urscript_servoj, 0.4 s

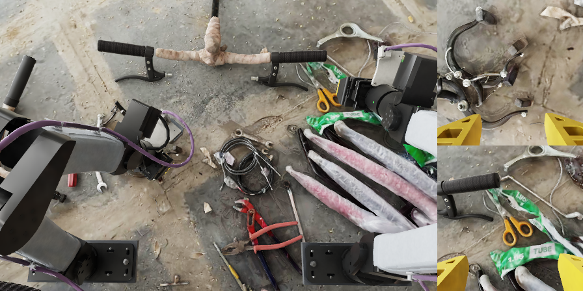R joints -11 98 38 8 -9 -4, 377 -314 218, 64 4 -77, -3 -100 -7, 67. L joints -24 105 29 -2 3 17, 235 155 124, 19 -14 -97, -65 -76 -1, 46. Camera 54 5 921, 25 0 -97, 1 -100 0
servoj([-0.1841, 1.7018, 0.6650, 0.1391, -0.1560, -0.0714]) # right
rq_move(71) # right
servoj([-0.4228, 1.8265, 0.5142, -0.0267, 0.0534, 0.2890]) # left
rq_move(129) # left

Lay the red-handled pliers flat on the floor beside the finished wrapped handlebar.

rq_move(70) # right
servoj([-0.9385, 1.8441, 0.5319, 0.0529, -0.0003, 0.1366]) # left
